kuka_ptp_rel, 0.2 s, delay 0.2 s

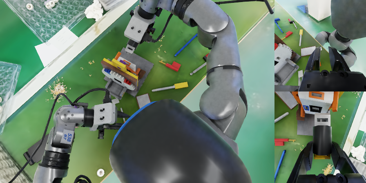R joints -69 -59 67 44 22 -30 74, 308 -188 125, -4 43 -90, 93 34 13, 33. L joints -54 53 -57 -9 -34 6 -78, 135 13 149, -64 -60 -48, -72 68 11, 18. Camera 91 14 765, 14 -13 -98, -69 -72 0

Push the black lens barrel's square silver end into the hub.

R: PTP_REL {A1 0.90, A2 -0.69, A3 0.41, A4 -5.02, A5 0.48, A6 4.33, A7 -1.87}
R: GRIP(0.0)
L: PTP_REL {A1 -3.36, A2 0.59, A3 -4.97, A4 -1.80, A5 3.63, A6 -4.16, A7 1.48}
L: GRIP(17.7)
